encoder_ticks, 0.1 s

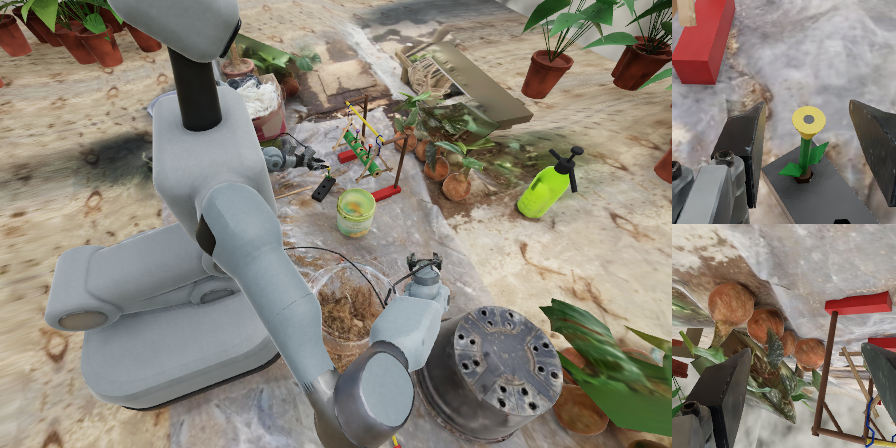R joints -3 19 -65 98 -134 -1 16, 506 -200 312, 50 62 -60, -86 46 -24, 59. L joints 93 -49 -30 -83 -45 -7 -4, 404 497 147, 86 13 -49, 15 -99 0, 43. Camera 61 -565 1149, 21 56 -80, 94 -35 0
2018,2267,1312,3159,520,2032,2231,59,3109,1489,1712,1101,1532,1965,2008,43

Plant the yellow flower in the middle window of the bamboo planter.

2018,2267,1312,3159,520,2032,2231,60,3124,1450,1714,1129,1563,1930,2019,46
